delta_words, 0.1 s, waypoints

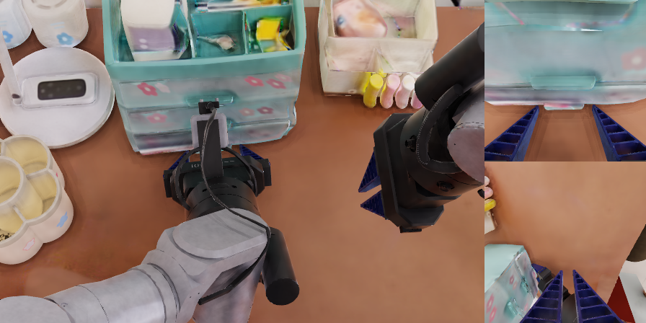R 146 714 302, -19 97 15, 10 17 -98, 16. L -39 840 423, -9 56 82, 99 -1 12, 75. Camera 859, 0 90 44, 100 0 0

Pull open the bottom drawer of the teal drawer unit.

R left 1 tipaway 0 close 1 L tipaway 0 close 35
